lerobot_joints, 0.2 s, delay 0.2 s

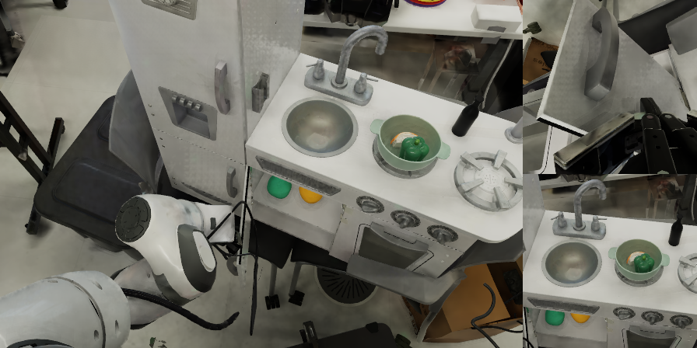R joints 53 55 -42 -121 16 168 69, 605 -12 138, 24 -44 -87, 87 50 -1, 0. Camera 207 12 1034, 51 -11 -86, -21 -98 0
{"j1.pos": 52.8, "j2.pos": 55.1, "j3.pos": -42.3, "j4.pos": -121.3, "j5.pos": 16.1, "j6.pos": 167.6, "j7.pos": 69.3, "grip.pos": 1}

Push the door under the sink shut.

{"j1.pos": 32.7, "j2.pos": 47.5, "j3.pos": -34.0, "j4.pos": -128.2, "j5.pos": 10.2, "j6.pos": 183.2, "j7.pos": 50.3, "grip.pos": 0}
